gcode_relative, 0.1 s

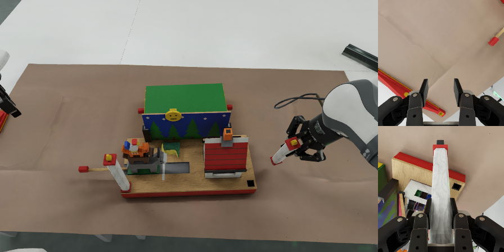R 360 -288 206, 6 38 -92, -92 -34 -20, 27. L 434 532 263, 0 0 -100, -72 -70 0, 44. Camera -2 -10 827, 57 2 -82, 4 -100 0

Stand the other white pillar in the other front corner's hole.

T1 G91 G1 X-5.7 Y8.6 Z3.9 A0.9 B1.5 C-1.5 S0.3
T2 G91 G1 X0.0 Y0.0 Z0.0 A0.0 B0.0 C0.0 S43.5
